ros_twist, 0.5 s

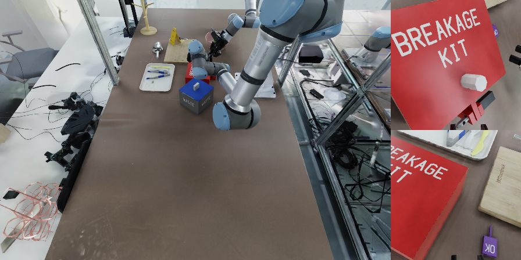R 311 -236 77, 58 10 -81, 34 -93 13, 28. L 323 -16 132, -29 -49 -82, -42 -71 57, 29. Camera 377 1125 1005, 2 -58 -81, -100 -3 0

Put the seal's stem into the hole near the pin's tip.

right_twist: {linear: {x: 0.004, y: -0.030, z: -0.011}, angular: {x: 0.14, y: -0.11, z: -0.16}}
right_gripper: {position: 0.028}
left_twist: {linear: {x: 0.000, y: 0.000, z: 0.000}, angular: {x: 0.00, y: 0.00, z: 0.00}}
left_gripper: {position: 0.030}
